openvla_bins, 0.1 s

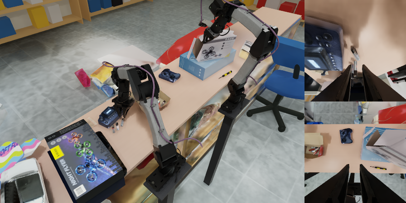R 315 -356 1241, -35 46 81, 68 -47 56, 23. L -159 73 1127, -11 91 40, 93 24 -29, 24. Camera 857, 0 -75 -66

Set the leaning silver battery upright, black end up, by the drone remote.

128 128 128 128 128 128 66 128 129 129 128 128 127 70
